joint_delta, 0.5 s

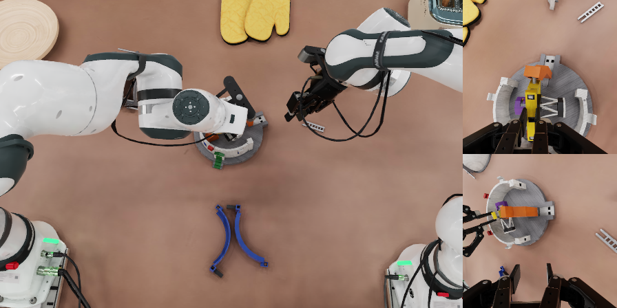R joints -32 7 66 -138 39 139 -20, 361 -165 162, -23 47 -86, 34 -79 -52, 42. L joints -81 22 26 -129 30 168 -31, 365 23 109, 39 -16 -90, -78 -58 -24, 16. Camera -143 -27 1090, 38 3 -92, 6 -100 0

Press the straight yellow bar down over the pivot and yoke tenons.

R500500500500500500500501 L513519488513495508505484
